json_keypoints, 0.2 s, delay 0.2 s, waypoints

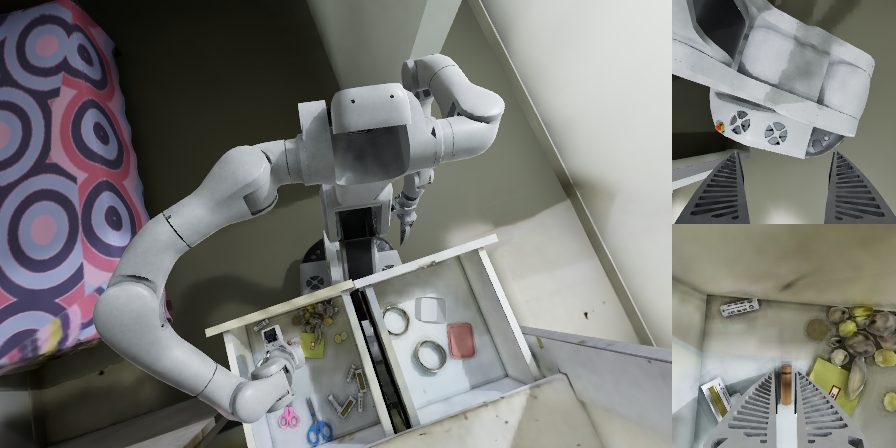R 148 -264 16, -6 -3 -100, -24 97 -1, 24. L -214 184 -268, 37 -15 -92, -90 -31 -31, 119. Base. Camera 20 -101 1055, -23 3 -97, 14 99 0
{"right": {"points": [155.4, -260.9, 135.8, 153.3, -285.6, 16.3, 142.6, -242.6, 15.8]}, "left": {"points": [-258.6, 201.9, -158.3, -276.4, 163.2, -290.1, -151.9, 205.6, -246.5]}, "base": [0.0, 0.0, 0.000]}

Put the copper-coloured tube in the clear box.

{"right": {"points": [156.5, -259.6, 131.3, 154.7, -285.1, 11.8, 143.6, -240.5, 11.3]}, "left": {"points": [-259.1, 202.2, -158.2, -277.1, 163.8, -290.2, -152.4, 205.7, -246.6]}, "base": [-0.8, -0.1, 0.001]}
